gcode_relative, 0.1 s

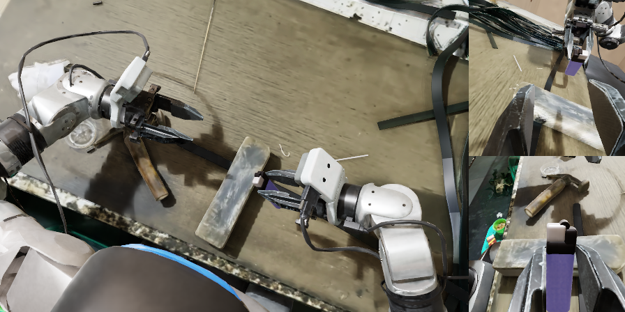R 199 -26 114, -10 90 -43, 98 0 -22, 21. L 233 108 122, 9 -100 -1, -92 -9 37, 39. Camera 111 -12 675, 19 8 -98, 39 -92 0

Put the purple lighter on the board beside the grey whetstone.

T1 G91 G1 X-2.7 Y-1.5 Z-2.4 A-1.9 B-0.5 C0.5 S0.0
T2 G91 G1 X0.5 Y5.8 Z-0.2 A0.2 B0.2 C0.7 S40.0
